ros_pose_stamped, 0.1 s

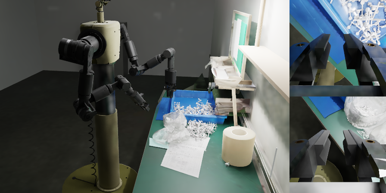R 326 57 163, 39 55 -74, 82 -58 0, 20. L 473 346 164, 0 0 -100, 78 -62 0, 20. Base. Camera 577 -1619 869, -14 93 -34, 99 15 0
right_pose: {position: {x: 0.3262, y: 0.0574, z: 0.1635}, orientation: {x: -0.829, y: -0.428, z: -0.320, w: 0.164}}
right_gripper: {position: 0.0199}
left_pose: {position: {x: 0.4732, y: 0.3461, z: 0.1636}, orientation: {x: 0.900, y: 0.436, z: 0.002, w: 0.001}}
left_gripper: {position: 0.0199}
base: {forward: 0.0000, left: 0.0000, turn_left: 0.000}

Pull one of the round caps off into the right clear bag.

right_pose: {position: {x: 0.3262, y: 0.0575, z: 0.1636}, orientation: {x: -0.829, y: -0.428, z: -0.320, w: 0.164}}
right_gripper: {position: 0.0196}
left_pose: {position: {x: 0.4732, y: 0.3461, z: 0.1637}, orientation: {x: 0.900, y: 0.436, z: 0.002, w: 0.001}}
left_gripper: {position: 0.0189}
base: {forward: 0.0093, left: -0.0040, turn_left: 0.000}
